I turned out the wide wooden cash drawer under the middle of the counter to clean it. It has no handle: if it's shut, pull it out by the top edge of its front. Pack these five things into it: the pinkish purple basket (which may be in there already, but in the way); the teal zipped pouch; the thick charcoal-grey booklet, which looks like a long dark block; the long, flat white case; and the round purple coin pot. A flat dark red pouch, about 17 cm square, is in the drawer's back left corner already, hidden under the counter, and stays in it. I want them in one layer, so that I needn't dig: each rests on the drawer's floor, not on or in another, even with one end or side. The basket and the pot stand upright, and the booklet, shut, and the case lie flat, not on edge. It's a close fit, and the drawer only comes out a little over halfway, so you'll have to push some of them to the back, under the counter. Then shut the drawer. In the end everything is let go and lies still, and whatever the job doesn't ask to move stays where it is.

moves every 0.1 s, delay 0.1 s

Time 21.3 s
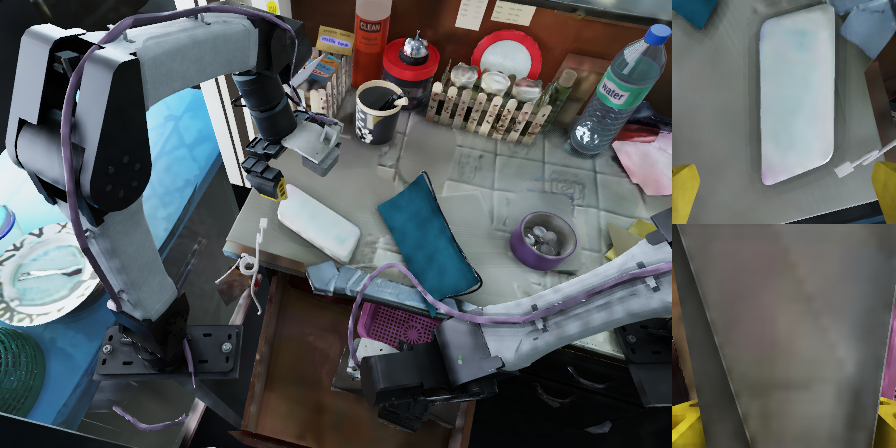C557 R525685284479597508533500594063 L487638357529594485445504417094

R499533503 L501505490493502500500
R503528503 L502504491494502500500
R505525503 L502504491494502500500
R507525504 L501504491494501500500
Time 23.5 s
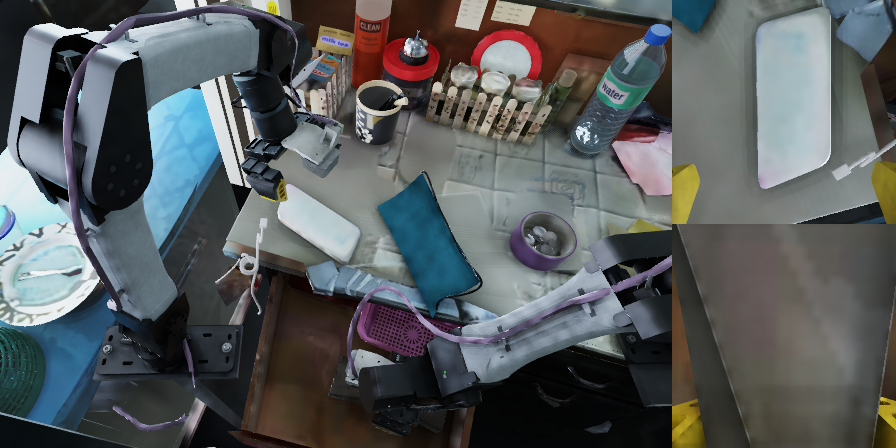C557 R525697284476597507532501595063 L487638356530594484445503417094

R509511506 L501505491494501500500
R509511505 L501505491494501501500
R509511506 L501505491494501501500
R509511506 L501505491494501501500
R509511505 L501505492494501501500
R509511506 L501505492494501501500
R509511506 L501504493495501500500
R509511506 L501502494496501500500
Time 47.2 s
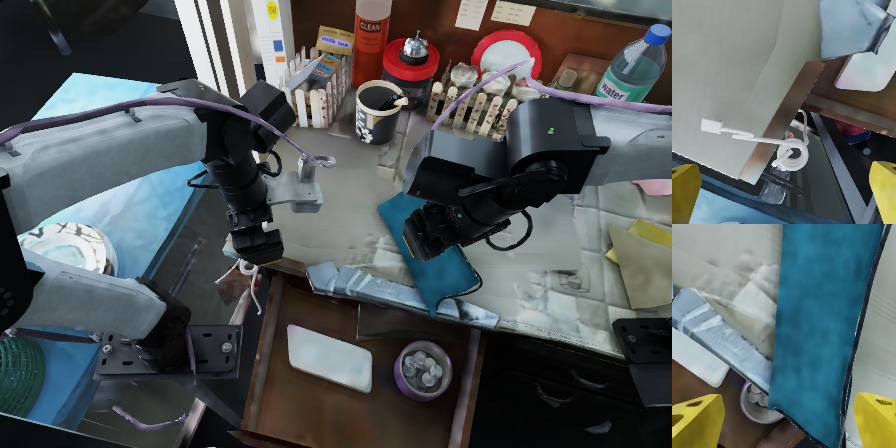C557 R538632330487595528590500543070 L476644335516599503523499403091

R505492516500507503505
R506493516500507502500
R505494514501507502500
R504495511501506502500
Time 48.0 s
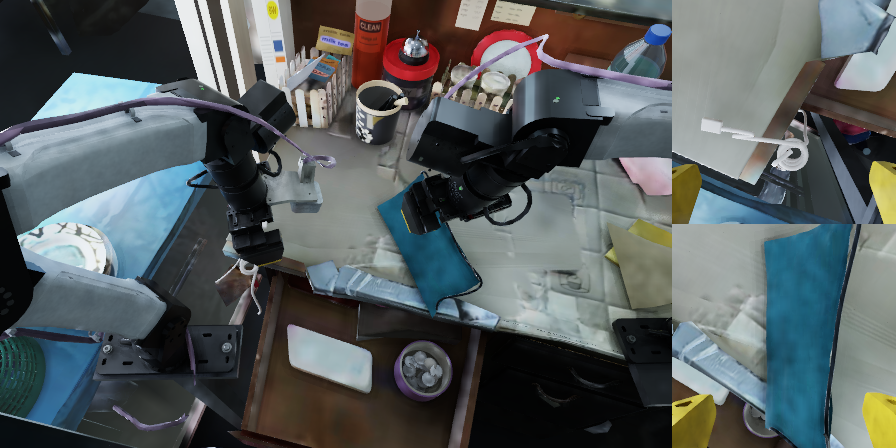C557 R539629337487594530593502536075 L476644335516599503523499403091

R504502504500504500500
R504503502499503500500
R503503501
R503503501
R503503500
R503503500
R503503500
R503503500
R503503500
R503503500
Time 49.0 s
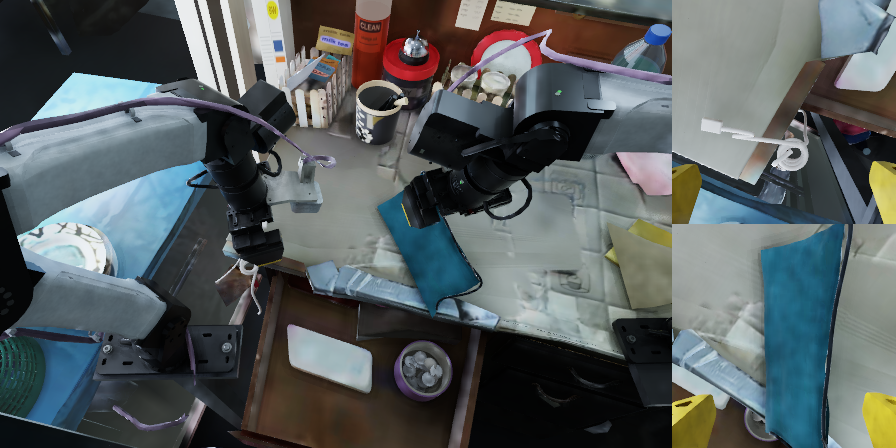C557 R539629338487594531594502534075 L476644335516599503523499403091

R503503500
R503503500
R502503499
R501502499
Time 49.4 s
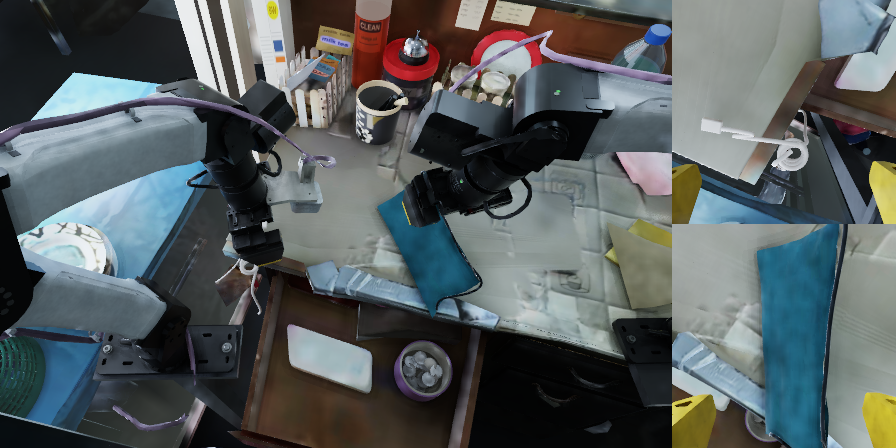C557 R539629339488594530595502532075 L476644335516599503523499403091

hold
hold
R502516499498498502500
R504530499496497504500
R504540501496497504500
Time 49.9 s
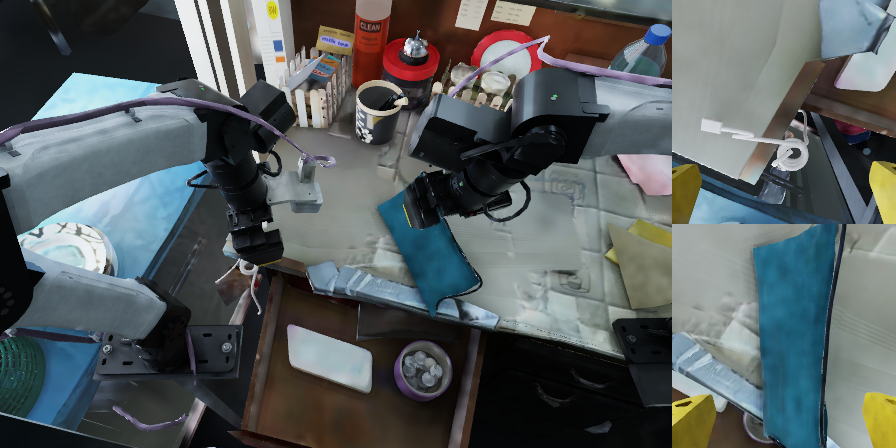C557 R543637339491596528595500531075 L476644335516599503523499403091

R497537504496497507500
R489528505498497509500
R487528503499497507500
R487531501499496505500
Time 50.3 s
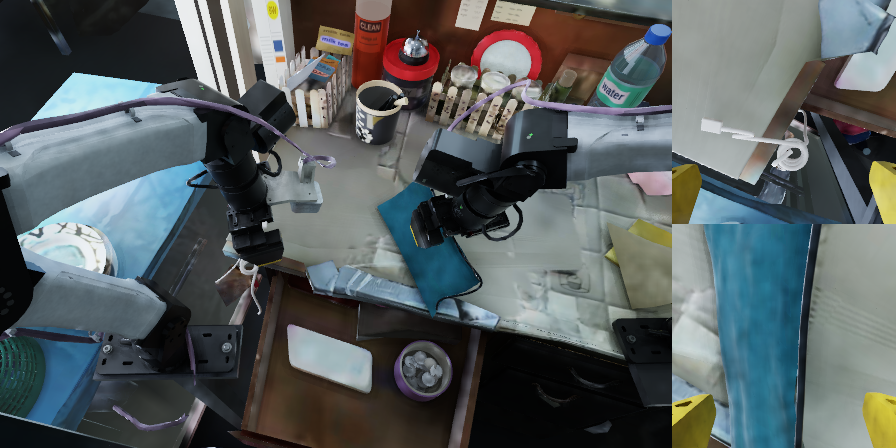C557 R545648340490596525595502530075 L476644335516599503523499403091

R488526499499496504500
R491526499499496502500
R492524499499497501500
R493520499500497501500
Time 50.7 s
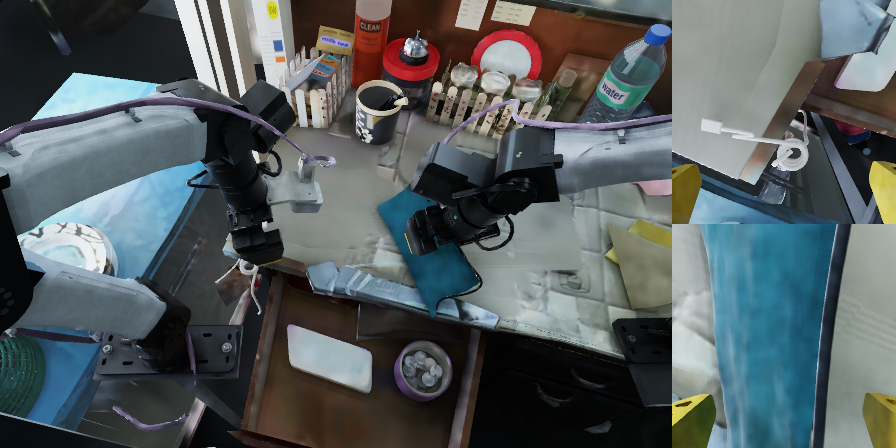C557 R544654340487596525595505531075 L476644335516599503523499403091

R494518499
R495514498
R496510499
R497508498499498499460
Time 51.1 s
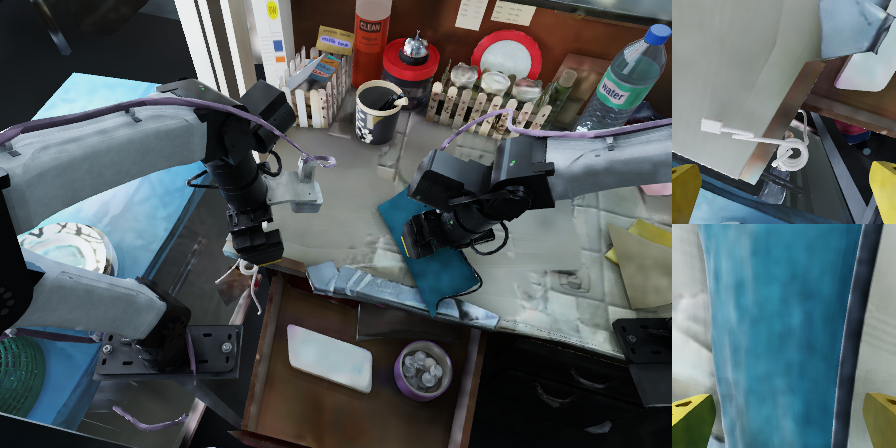C557 R543656340485596526595506531075 L476644335516599503523499403091

R498508498499498499460
R498508498499498499460
R500508498499498498463
R502509497499498497469
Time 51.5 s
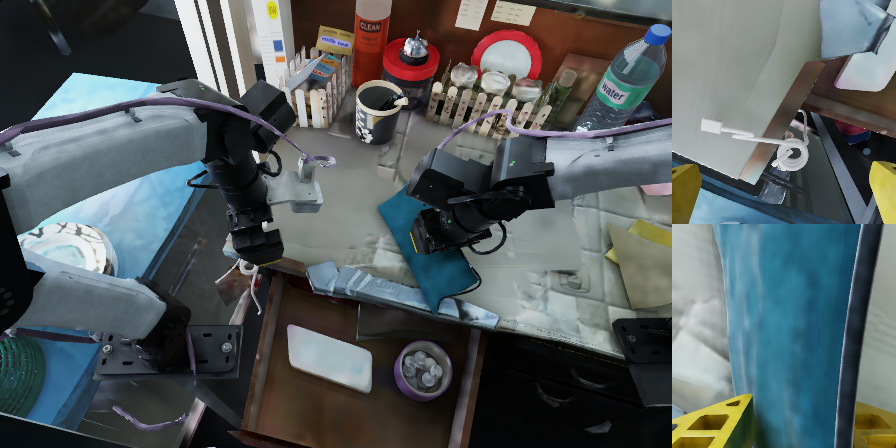C557 R541656341483595526595508531031 L476644335516599503523499403091

R503509497499498496471
R501492498500498498471
R499475499500498500471
R496457492
R493443484
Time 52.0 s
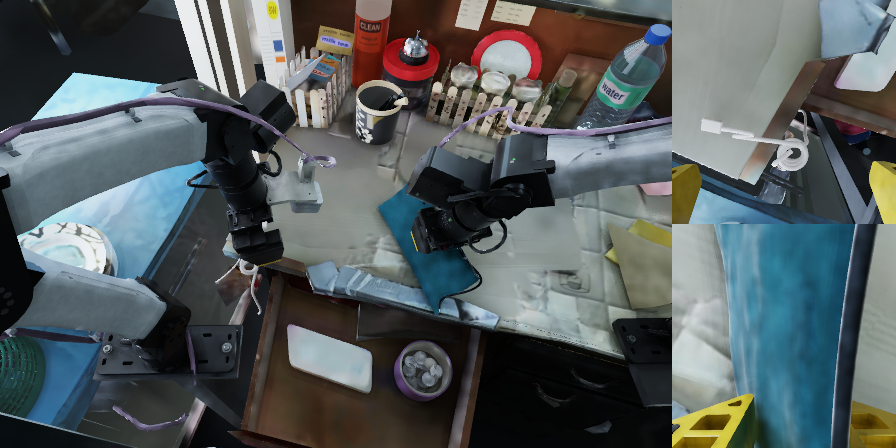C557 R542653340485596525595506531030 L476644335516599503523499403091

R491446477501491502490
R491458469501483502490
R495482465501478499490
R494497465501476498490
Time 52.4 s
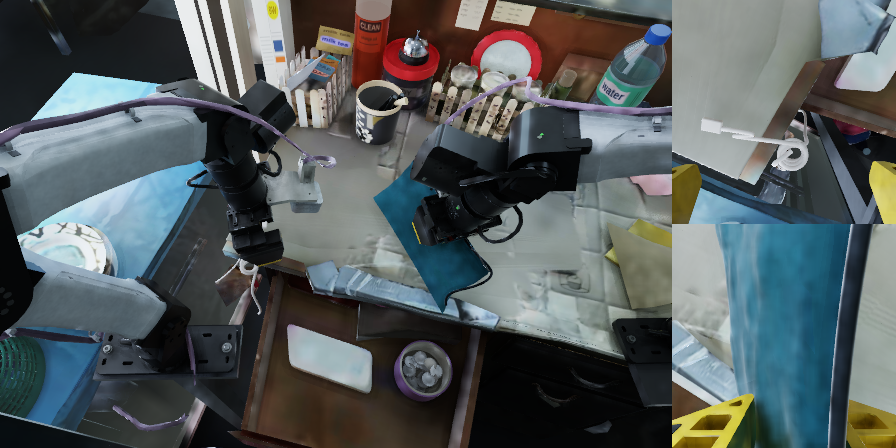C557 R539641333481595524590507542030 L476644335516599503523499403091

R494501474500482499490
R492501475500482500490
R489498477500483501490
R487498476500483502490
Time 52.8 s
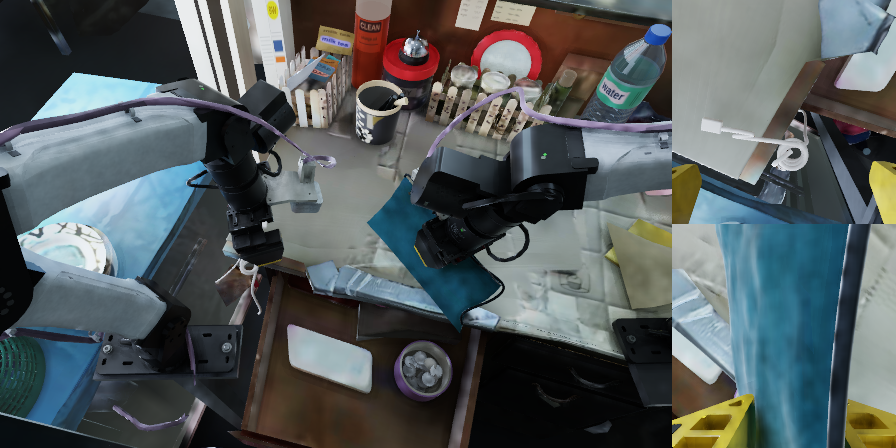C557 R539643326481596521583505555030 L476644335516599503523499403091

R489498480500487502490
R490498483500488502490
R491499485500489502490
R490500484500489502490
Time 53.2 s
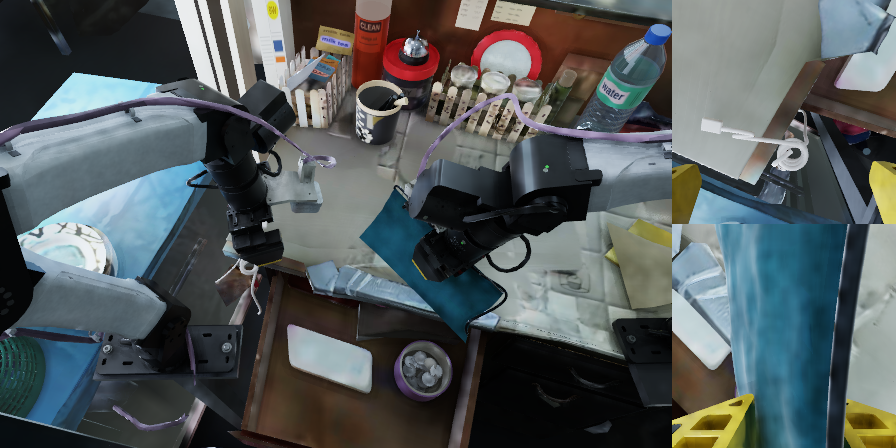C557 R537643323479596520579504561030 L476644335516599503523499403091

R490500483499489502490
R490501483499489502490
R490501484499490501490
R491502485500490501490
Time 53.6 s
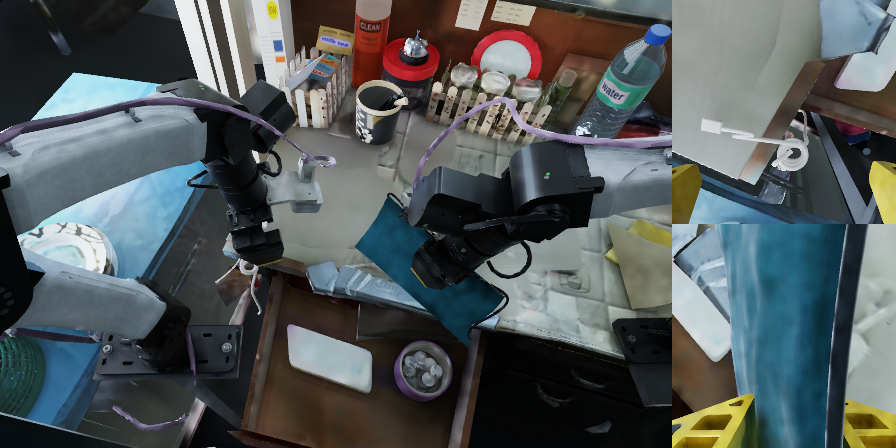C557 R536643320478596518575505566030 L476644335516599503523499403091

R492502487500492501490
R492502490499493501490
R493502492499495501490
R493502492499495502490
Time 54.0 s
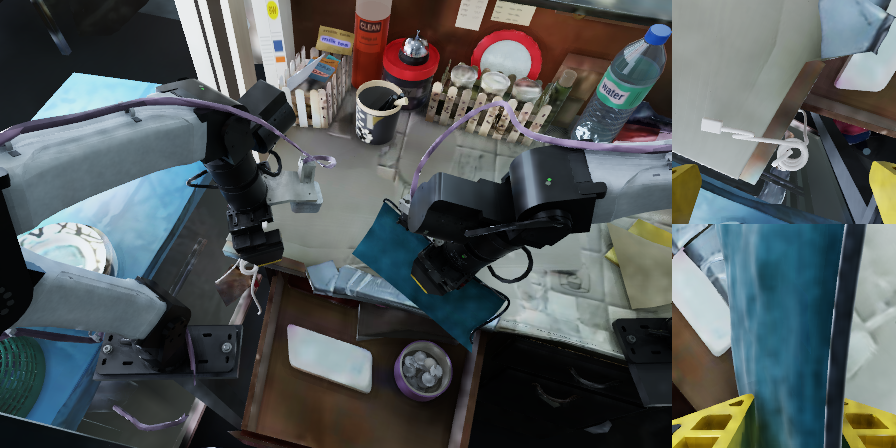C557 R536643318477596518573504568030 L476644335516599503523499403091

R493502493499496502490
R493502493499496501490
R494502493499496501490
R494502493499496501490
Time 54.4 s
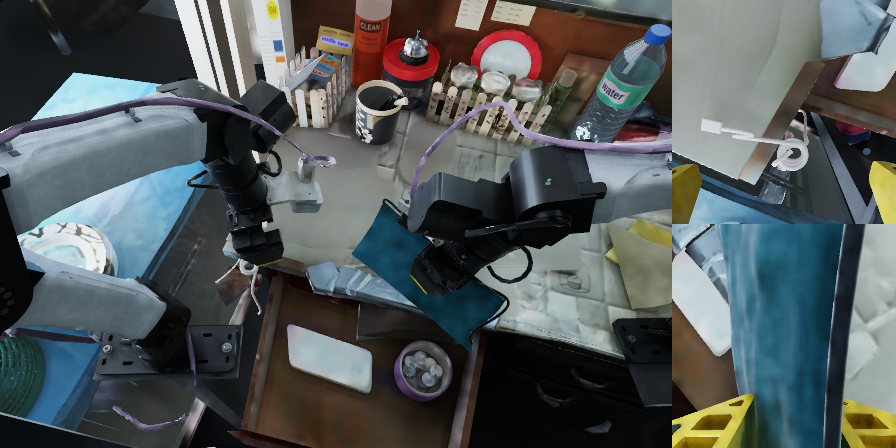C557 R536643318477596518573505569030 L476644335516599503523499403091

R494502493499496501490
R494502493500496501490
R494502493500496501490
R494502494500496501490
R495502495499496501490
R495502495499497501490
R495502495499497501490
